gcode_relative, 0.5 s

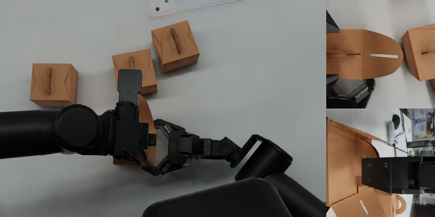R 237 71 44, 25 92 -31, 97 -26 1, 93. L 249 89 125, 1 0 -100, -24 -97 0, 64. Camera 148 39 1050, 17 -4 -98, -20 -98 0

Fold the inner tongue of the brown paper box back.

T1 G91 G1 X-0.6 Y0.7 Z0.1 A0.0 B0.0 C0.0 S88.7
T2 G91 G1 X-52.2 Y12.8 Z4.3 A0.0 B-0.1 C0.1 S52.3
